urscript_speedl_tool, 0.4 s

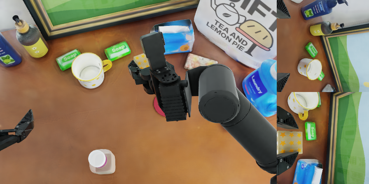R 20 717 336, -25 71 66, 94 0 35, 52. L -315 667 192, 19 59 79, 98 -2 -22, 108. Camera 878, 0 95 32, 100 0 0

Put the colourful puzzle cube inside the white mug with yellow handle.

speedl(in_tool([0.073, -0.249, 0.053, 0.79, -0.01, -0.78]), a=5) # right
rq_move(165) # right
speedl(in_tool([0.000, 0.000, 0.000, 0.00, 0.00, 0.00]), a=5) # left
rq_move(0) # left
